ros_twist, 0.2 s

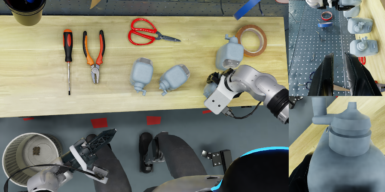R 258 -166 63, -2 -3 -100, 61 79 -3, 60. L 130 147 142, 59 -81 -1, -1 1 -100, 15. Camera 148 202 876, 10 -18 -98, 0 -98 18

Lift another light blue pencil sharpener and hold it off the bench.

right_twist: {linear: {x: -0.013, y: 0.063, z: 0.106}, angular: {x: 0.01, y: 0.01, z: -0.16}}
right_gripper: {position: 0.020}
left_twist: {linear: {x: 0.000, y: 0.000, z: 0.000}, angular: {x: 0.00, y: 0.00, z: 0.00}}
left_gripper: {position: 0.016}
